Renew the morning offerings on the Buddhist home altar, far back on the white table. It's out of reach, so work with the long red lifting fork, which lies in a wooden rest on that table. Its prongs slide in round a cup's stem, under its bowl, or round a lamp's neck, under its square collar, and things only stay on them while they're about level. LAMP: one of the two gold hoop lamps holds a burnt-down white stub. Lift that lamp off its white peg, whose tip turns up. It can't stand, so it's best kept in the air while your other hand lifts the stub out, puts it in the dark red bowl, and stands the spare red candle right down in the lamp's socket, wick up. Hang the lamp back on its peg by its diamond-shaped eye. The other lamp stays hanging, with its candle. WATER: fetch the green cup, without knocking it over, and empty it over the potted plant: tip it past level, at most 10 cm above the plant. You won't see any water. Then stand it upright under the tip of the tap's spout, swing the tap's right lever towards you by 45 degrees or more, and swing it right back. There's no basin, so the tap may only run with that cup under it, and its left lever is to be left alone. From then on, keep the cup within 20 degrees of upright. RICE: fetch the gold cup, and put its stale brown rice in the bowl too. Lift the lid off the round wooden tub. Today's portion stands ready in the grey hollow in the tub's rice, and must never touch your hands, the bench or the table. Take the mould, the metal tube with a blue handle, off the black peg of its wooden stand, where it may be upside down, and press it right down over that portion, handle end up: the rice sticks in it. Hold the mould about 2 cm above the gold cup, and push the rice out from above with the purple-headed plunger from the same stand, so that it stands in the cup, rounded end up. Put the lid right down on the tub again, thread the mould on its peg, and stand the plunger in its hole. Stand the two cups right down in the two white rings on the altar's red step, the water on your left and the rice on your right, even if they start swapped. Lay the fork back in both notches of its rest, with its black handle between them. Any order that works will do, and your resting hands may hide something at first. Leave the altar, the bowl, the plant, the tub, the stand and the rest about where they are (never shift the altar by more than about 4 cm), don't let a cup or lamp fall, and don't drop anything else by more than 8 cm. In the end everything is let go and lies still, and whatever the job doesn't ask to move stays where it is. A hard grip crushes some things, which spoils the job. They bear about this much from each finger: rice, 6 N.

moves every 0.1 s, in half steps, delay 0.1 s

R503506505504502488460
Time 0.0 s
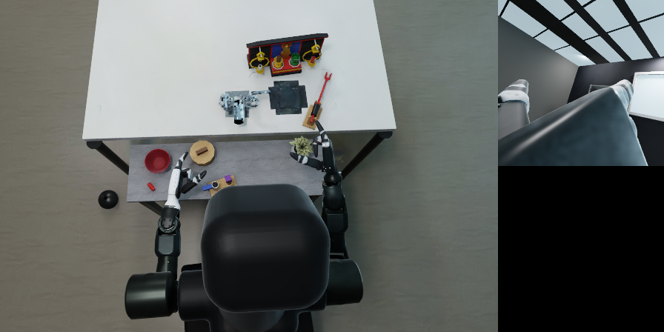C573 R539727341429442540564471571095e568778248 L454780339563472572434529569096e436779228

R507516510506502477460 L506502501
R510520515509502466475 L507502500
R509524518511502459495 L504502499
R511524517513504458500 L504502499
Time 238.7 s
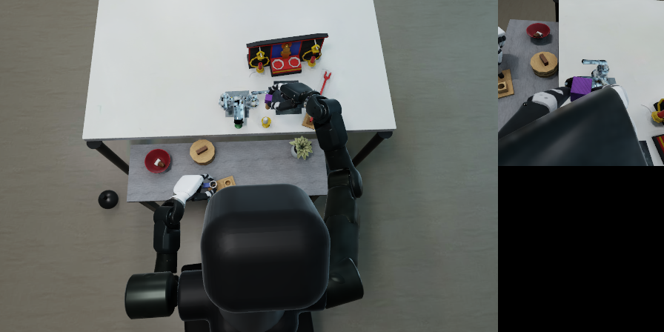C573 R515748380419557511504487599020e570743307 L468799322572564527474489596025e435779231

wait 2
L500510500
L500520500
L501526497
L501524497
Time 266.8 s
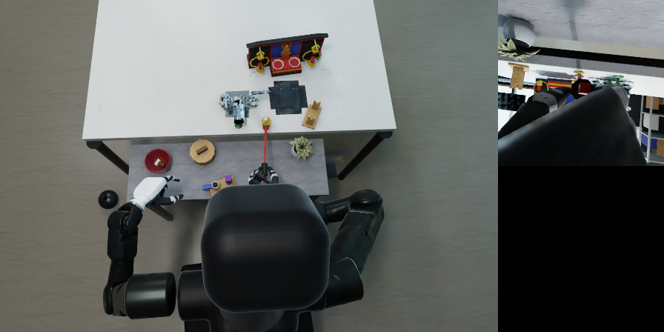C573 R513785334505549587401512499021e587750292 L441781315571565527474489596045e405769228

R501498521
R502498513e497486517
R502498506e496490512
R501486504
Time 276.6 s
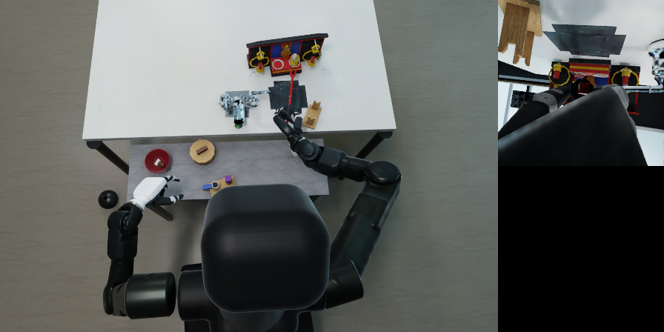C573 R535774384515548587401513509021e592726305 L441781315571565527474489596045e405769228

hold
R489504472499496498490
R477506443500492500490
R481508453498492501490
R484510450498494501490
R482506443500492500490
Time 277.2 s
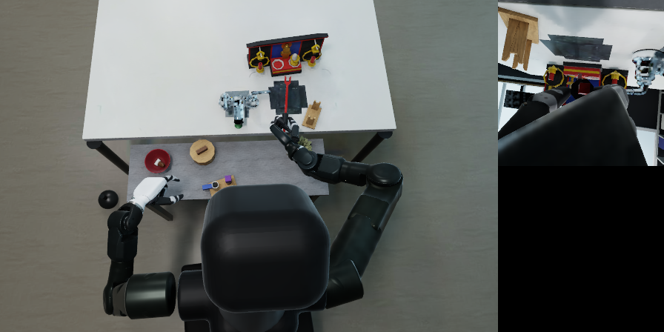C573 R532775375512547587401514506021e593727304 L441781315571565527474489596045e405769228

R471508426498488501490
R483510449498492501490
R483510452498492501490
R479508442498492501490
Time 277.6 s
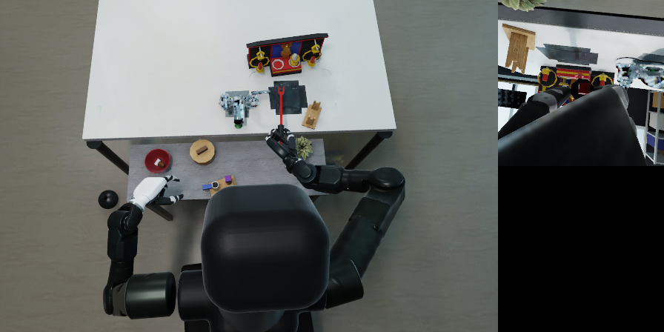C573 R527776365506547588401514499021e595729302 L441781315571565527474489596045e405769228

R472510428498490501490
R482510450498492501490
R482510450497492502490
R477508439498490501490
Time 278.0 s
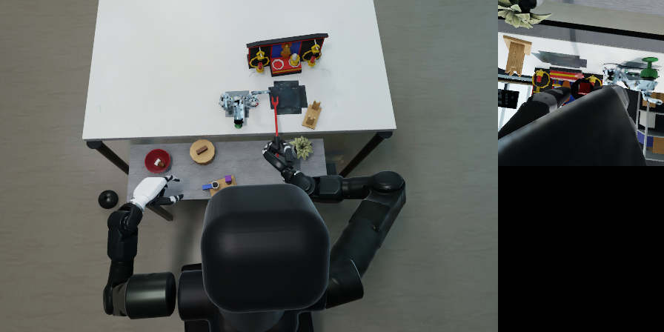C573 R524777354501547588401514494021e596731299 L441781315571565527474489596045e405769228

R471508426498488501490e503530479
R478510445498492501490e501526483
R480512444497494502490
R475512435498492501490
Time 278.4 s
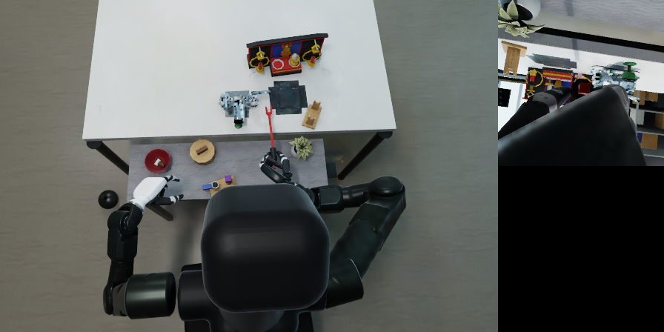C573 R520778343496547588402514489021e597735297 L441781315571565527474489596045e405769228

R465512425497488502490
R472512442497492502490
R470510443498492504490
R464508438499490503490
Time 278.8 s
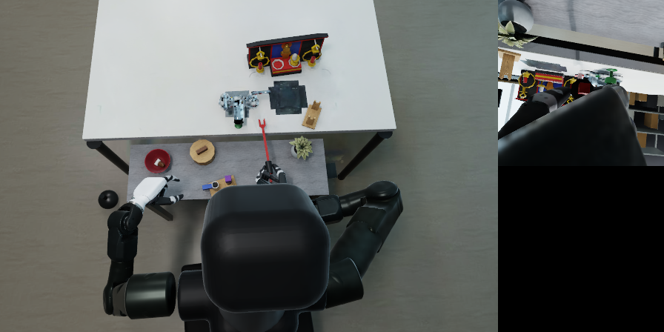C573 R516780332491546588402514483021e595739295 L441781315571565527474489596045e405769228

R458512425497488502490e473532499
R469508449497492502490e474520505
R457500464498492504490
R453498468499494503490
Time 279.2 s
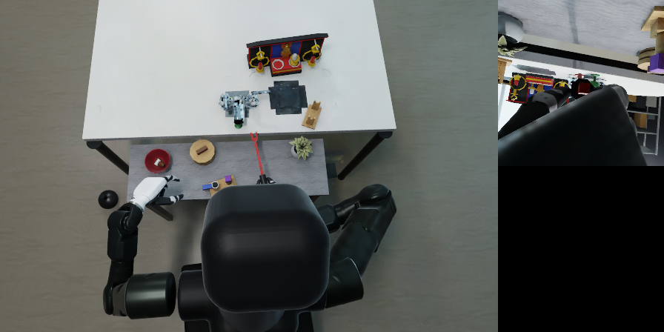C573 R511782321487548587404514478021e591744294 L441781315571565527474489596045e405769228

R452500467499492503490
R459504489498494504490
R469504511
R476504523
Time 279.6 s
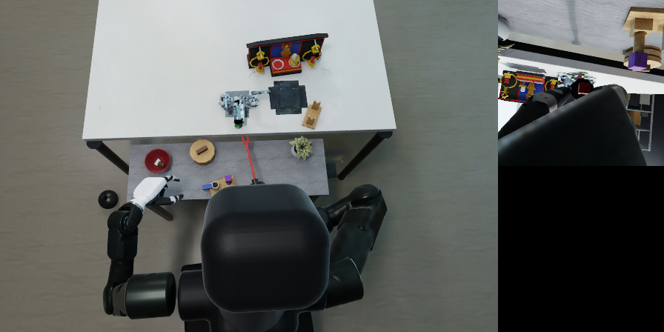C573 R505783319485548586404514475021e587747295 L441781315571565527474489596045e405769228

R480502518e479490523
R485500517e482486524
R487494520
R488492522
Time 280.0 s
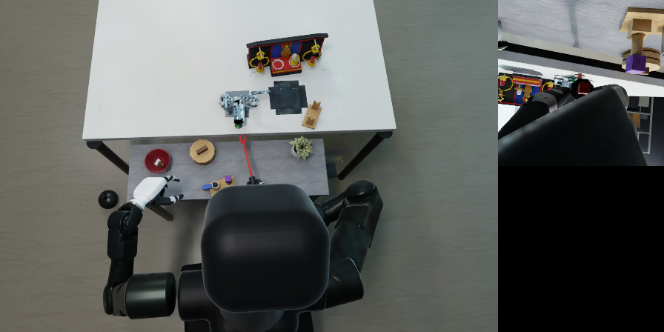C573 R503783322484548586404514475021e584746298 L441781315571565527474489596045e405769228

R490496518
R492498517
R493498514
R494498509
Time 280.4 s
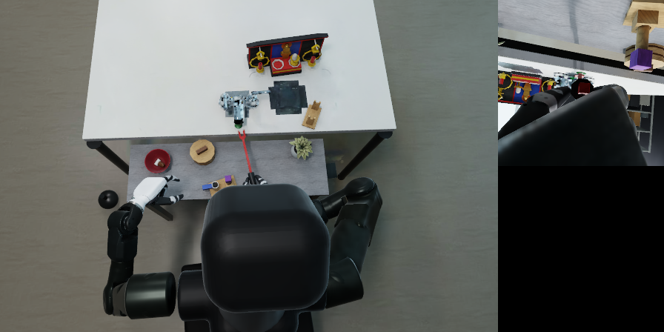C573 R502783325484548586404514475021e584744299 L441781315571565527474489596045e405769228

R495498503
R494498502
R494498502
R496498501
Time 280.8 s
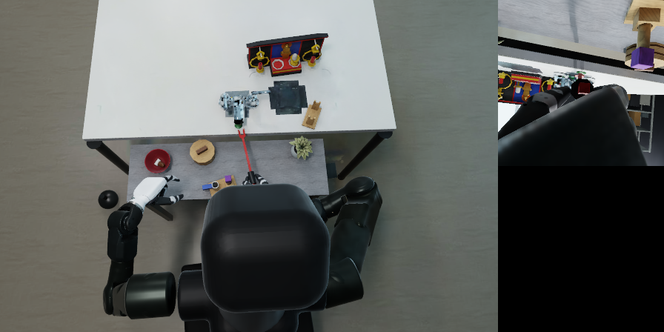C573 R501783325484548586404513475021e583744300 L441781315571565527474489596045e405769228

hold
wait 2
R500502507
R500504512
R502504518
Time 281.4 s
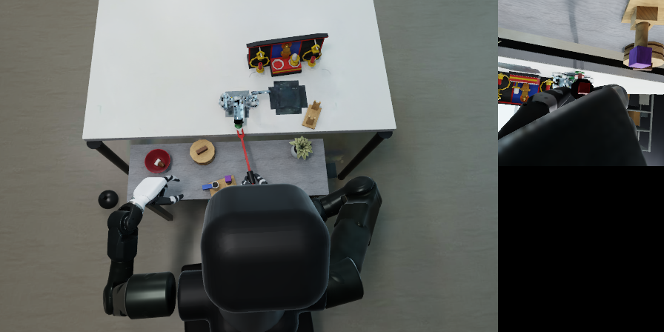C573 R501783326483548586404512474021e583744300 L441781315571565527474489596045e405769228

R502504518501500497490
R500502519
R498500518
R499500513
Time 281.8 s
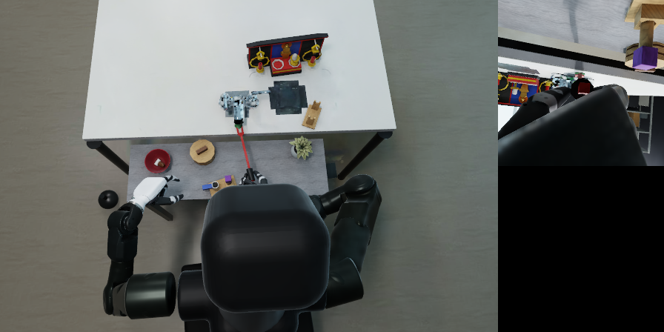C573 R500784329484549586404513474021e583743301 L441781315571565527474489596045e405769228

R499500510
R498500511
R498500511e492488513
R499498506e493490512
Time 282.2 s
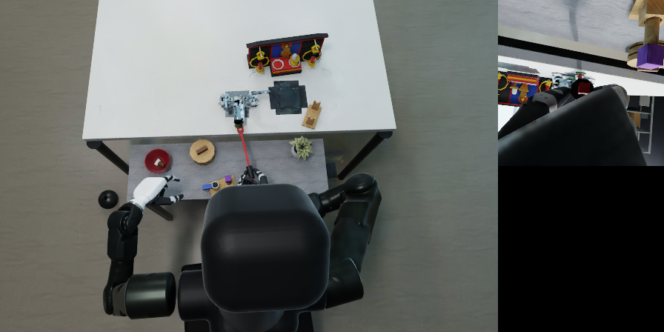C573 R500784331483549586404513474021e582742302 L441781315571565527474489596045e405769228

R499496506
R501496504
hold
hold
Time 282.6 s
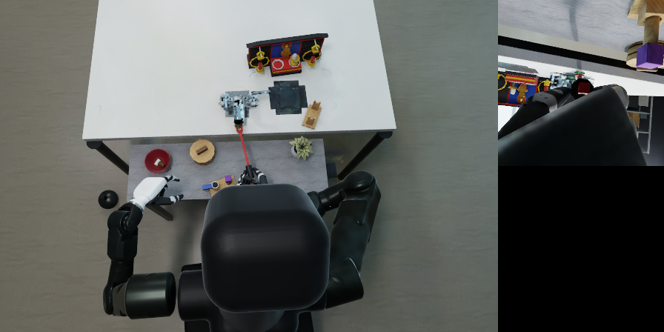C573 R500784331483549586404514474021e582741303 L441781315571565527474489596045e405769228

hold
R498500508
R497500517501500502490
R495498522
R496498519
R497498514
